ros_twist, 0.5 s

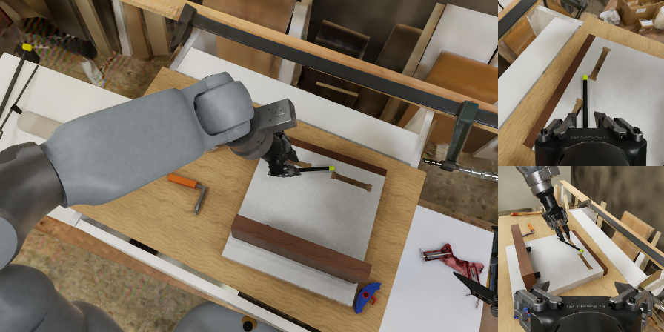R 400 -264 575, 31 76 -57, 92 -38 0, 102. L 470 45 439, 25 -44 -86, -87 -50 0, 28. Camera 167 18 1161, 34 15 -93, 42 -91 0

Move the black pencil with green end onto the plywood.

right_twist: {linear: {x: 0.000, y: 0.000, z: 0.000}, angular: {x: 0.00, y: 0.00, z: 0.00}}
right_gripper: {position: 0.102}
left_twist: {linear: {x: 0.007, y: -0.012, z: -0.024}, angular: {x: 0.00, y: 0.00, z: 0.00}}
left_gripper: {position: 0.028}
